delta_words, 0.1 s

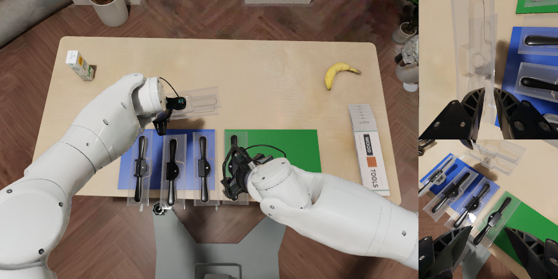R 70 715 125, -23 92 31, 81 1 59, 63. L -149 762 319, 5 97 24, 14 23 -96, 15. Camera 854, -1 96 29, 100 1 0

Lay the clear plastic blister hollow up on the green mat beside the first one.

R right 3 up 18 away 10 tipaway 1 ccw 9 tipleft 1 open 1 L right 9 up 14 near 16 tipright 2 close 3
